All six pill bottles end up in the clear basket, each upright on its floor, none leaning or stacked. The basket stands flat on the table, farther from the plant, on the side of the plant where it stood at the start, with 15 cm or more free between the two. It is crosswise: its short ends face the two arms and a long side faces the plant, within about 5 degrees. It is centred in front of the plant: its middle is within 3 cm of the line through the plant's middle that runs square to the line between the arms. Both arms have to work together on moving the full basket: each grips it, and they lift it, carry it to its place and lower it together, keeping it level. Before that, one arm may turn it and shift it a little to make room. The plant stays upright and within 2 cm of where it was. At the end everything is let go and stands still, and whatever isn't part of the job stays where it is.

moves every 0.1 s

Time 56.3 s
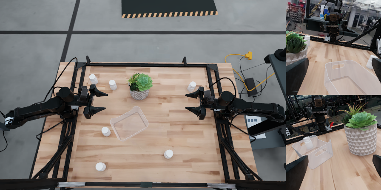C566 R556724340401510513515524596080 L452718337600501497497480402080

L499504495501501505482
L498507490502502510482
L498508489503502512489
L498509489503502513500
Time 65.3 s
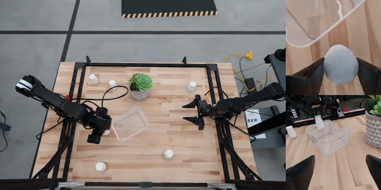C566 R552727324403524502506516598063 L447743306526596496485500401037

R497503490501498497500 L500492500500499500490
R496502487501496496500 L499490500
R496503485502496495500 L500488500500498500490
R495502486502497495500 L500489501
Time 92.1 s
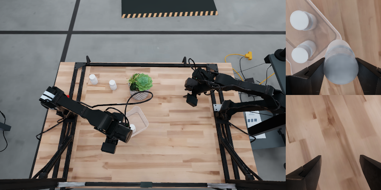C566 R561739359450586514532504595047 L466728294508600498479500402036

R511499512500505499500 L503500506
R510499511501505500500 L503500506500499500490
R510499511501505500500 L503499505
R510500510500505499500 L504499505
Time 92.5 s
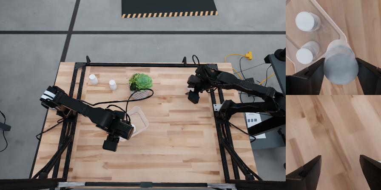C566 R565739363452586517539503592047 L467728297508600498480500402036

R511500511500505499500 L504499505
R508500509500504499500 L503500505500499500490
R508499509500504499500 L503499504
R509499510501504499500 L503500504
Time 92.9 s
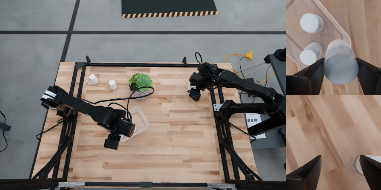C566 R569739367454587520545503589047 L469728299509600498481500402036

R511500511500504499500 L503500504
R510500510500504499500 L503499504
R509499509500504500500 L502500504
R507499509501504500500 L502499503500499500490
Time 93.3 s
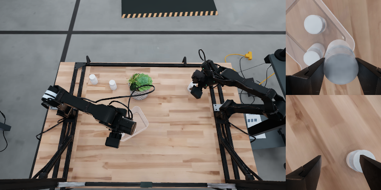C566 R573739371456587523550502587047 L470728300509600498481500402036

R507500508501503499500 L502499503
R507500506500503499500 L502500503
R506499506 L502500502
R504499505 L501500501
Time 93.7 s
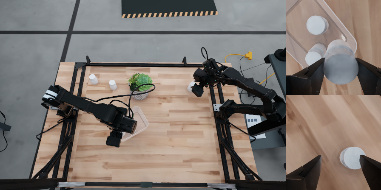C566 R575739374458587525553502585047 L470728301508600498482500402036

R503499504500501500500 L501499502
R504500504500502500500 L501500502
R504500505 L502500502
R503500504500502499500 L501500502
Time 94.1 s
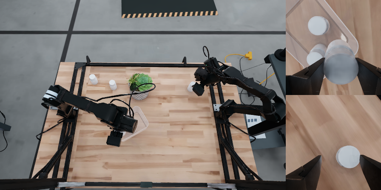C566 R577739375459587525554501584047 L471728302508600498482500402036

R503500504 L502500502
R503499504 L501499501
R504500504500502500500 L501499501500499500490
R503500504 L502500502
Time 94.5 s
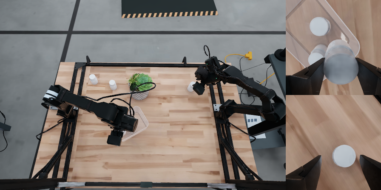C566 R578739377460588526556501583047 L471728302509600498482500402036

R504500504 L501500502
R504500503500501500500 L501499502
R503500503
R503500504500502500500 L502500502
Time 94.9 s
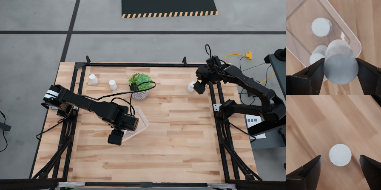C566 R579739378460588527557501582047 L472728303508600498483500401036

R503499504 L501500502
R501499502
hold
hold
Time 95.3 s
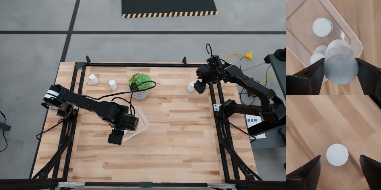C566 R580739379460588527558501581047 L472728304508600498483500401036

hold
hold
R500503501500500500516 L499506500
R499507501500500500516 L499512500
R499509501500500499510 L499516500
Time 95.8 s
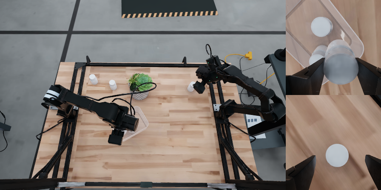C566 R580740379460588527558501581062 L472731304508600499483500401037

R498509501 L499515499
R498508501 L498515500
R499505500 L498509500
R499506500 L500510499
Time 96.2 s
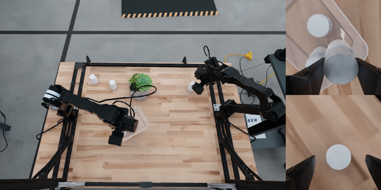C566 R579743379461588527558501582062 L471736304508600498482500402037

R499506501 L500512499
R499507501 L500515500
R499507501 L500514500
R500507501 L501512500
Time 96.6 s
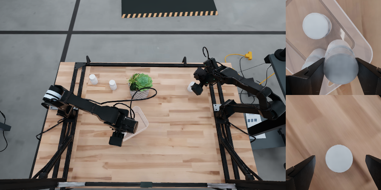C566 R579745379461588527558501582062 L471740304508600498482500402037

R500507500 L500511500
R499505501 L500510500
R499505501 L500509499
R500504501 L500508500
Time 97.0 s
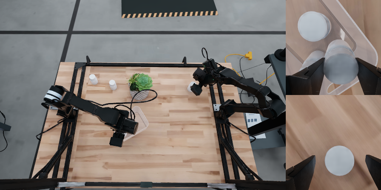C566 R578748380461588527558501582062 L471745303508600498482500402037

R500503499 L500506500
R500503500 L500506500
R500504501 L500506500
R499504501 L500506500
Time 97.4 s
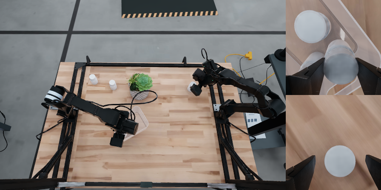C566 R578749380461588527558501581062 L471747304508600498482500402037

R499503500 L500506500
R500503500 L500505500
R500503501 L500505500
R500503501 L500505500
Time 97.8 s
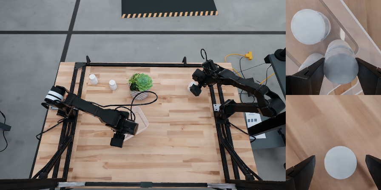C566 R578750380461588527558501582062 L471749303508600498482500402037

R499502501 L500505500
R500503500 L500505500
R500504500 L500505500
R500503500 L500506500
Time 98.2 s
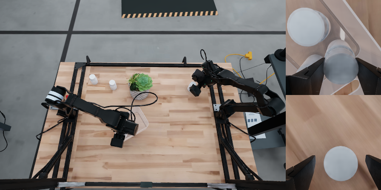C566 R578751380461588527558501582062 L471751304508600498482500402037

R500503500 L500505500
R500503501 L500504500
R500502500 L500503500
L499502500
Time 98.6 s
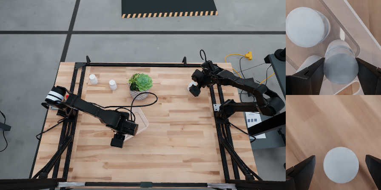C566 R578752380461588527558501582062 L471752303509600498482500402037

L500502500
L499502500
L499502500
L500502501
L500502501
L499502500
L500502500
L499502500
L499502500
L499502500
L499502500
R500500500500500500465 L499502500500500500514
R500500500500500500465 L499502500500500500510
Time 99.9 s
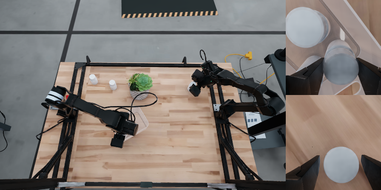C566 R578752380461588527558500581044 L471752303509600498482500402042

R500500500500500500477 L500502500500500500507
R500500500500500500491
R500500500500500500491
R500500500500500500491
R500494500 L500496500
R500488499 L499491501
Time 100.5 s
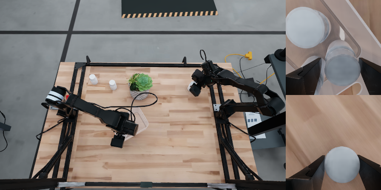C566 R578751380461588527558500581038 L471752304509600498483500402046

R500485499 L499488501
R499485499 L500488501
R499485500500499500490 L500489501
R498486498500497500490 L499488502500499500500
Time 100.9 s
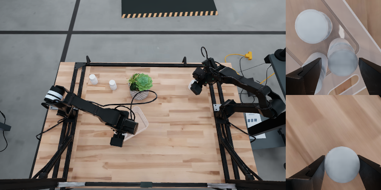C566 R577745380461588527558501581038 L471748304509600498483500401046

R496486496500496500490 L499488503500498499500
R495486495501496500490 L499488504500498499500
R495486495501496501490 L500489504501497499500
R496486496500496501490 L499489504
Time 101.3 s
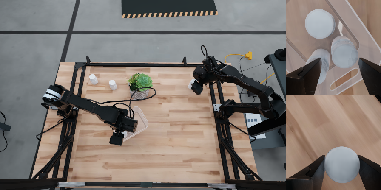C566 R576739378459588525553501585038 L471743305509600499486500401046

R496486496500496500490 L498489505500497499500
R496486495500496500490 L499488505
R497491497 L499492502
R495493495500497500490 L499494505501498499500
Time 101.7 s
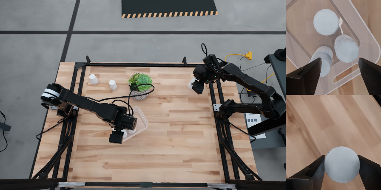C566 R574735376458588523550501587038 L470739307510599499488500401046

R493493492500496500490 L498494508501497498500
R492492490500495500490 L497491509500497498500
R492492491500496500490 L497492509500497499500
R491491491500496500490 L497492509500497499500
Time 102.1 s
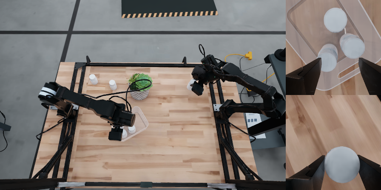C566 R571732373457588520544501590038 L470737310512599500492501400046

R491491491500496500490 L497492509500497499500
R491492491500495500490 L497492509501496499500
R495495494500497500490 L498494506
R494497493500497500490 L499495507500498499500
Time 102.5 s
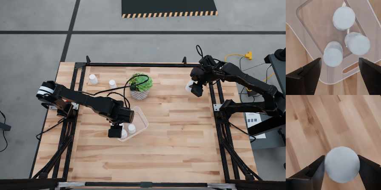C566 R568730369456588518539501592038 L469734313513599501497502400046

R491497490500496500490 L498496510500498499500
R489497489501495500490 L496496511500497499500
R490498489500495500490 L496496511501496498500
R491498489500495500490 L496496512501496498500
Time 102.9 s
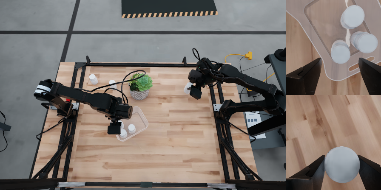C566 R564729365455588515532500595038 L467732317515599502501502400046

R490497489500495500490 L497496512500497499500
R489498489500495500490 L497496512500497499500
R493498493 L498497508
R494500493500497500490 L498498507500497499500
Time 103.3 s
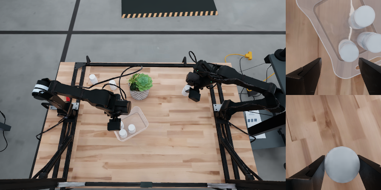C566 R561728361454588512527501596038 L466731321516599503505502400046

R491500491500496500490 L497498509500497499500
R489500489500495500490 L496498512500496498500
R489499489500495500490 L497498512501497498500
R489499490500495500490 L497498512501497499500
